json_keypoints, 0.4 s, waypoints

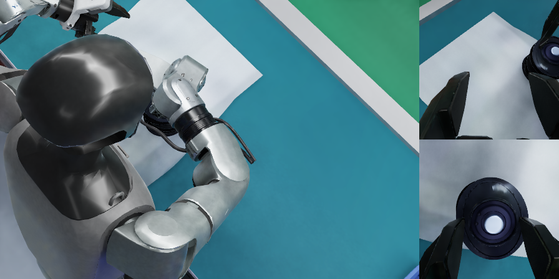R 204 122 92, -10 32 -94, 94 33 1, 47. L 216 248 159, 59 -53 -61, -67 -74 0, 54. Camera -51 -319 1230, 22 27 -94, 78 -63 0
{"right": {"points": [216.2, 83.7, 205.4, 172.3, 111.1, 92.1, 235.5, 133.5, 92.9]}, "left": {"points": [145.8, 312.5, 232.4, 191.1, 220.9, 159.3, 241.0, 275.7, 159.2]}}

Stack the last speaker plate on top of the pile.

{"right": {"points": [215.8, 84.1, 231.4, 167.4, 111.3, 118.6, 237.9, 136.7, 119.4]}, "left": {"points": [145.4, 312.5, 232.4, 190.3, 220.8, 159.1, 240.5, 276.5, 158.5]}}
